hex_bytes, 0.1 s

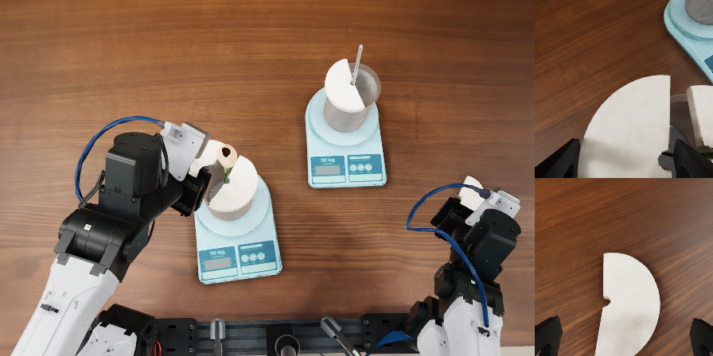R 395 830 197, 40 61 68, 86 1 -51, 79. L -113 695 244, 35 70 63, 87 1 -49, 55. Camera 889, 1 95 30, 100 -1 0

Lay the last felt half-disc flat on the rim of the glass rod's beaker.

7FE8198997F279F80023D7E082783A7E17CC80EDAA
